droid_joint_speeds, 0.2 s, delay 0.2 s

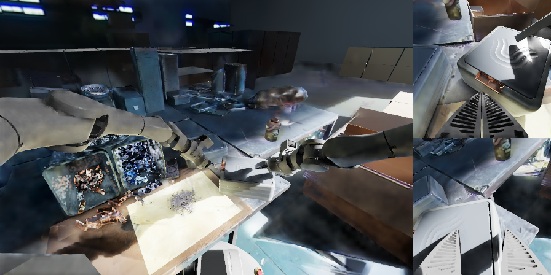R joints 20 -62 -143 -110 131 11 -28, 382 -265 96, 65 9 -75, -16 -95 -26, 92. L joints -1 23 121 -59 -80 15 -27, 419 -23 72, 29 -57 -77, -90 -44 -1, 0. Base. Camera -236 24 636, 87 0 -50, 0 -100 0

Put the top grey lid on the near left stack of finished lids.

[-0.01, 0.00, 0.01, 0.00, -0.01, 0.00, 0.00, 0.23, 0.00, 0.00, 0.00, 0.00, 0.00, 0.00, 0.00, 1.00, 0.000, 0.000, 0.00]
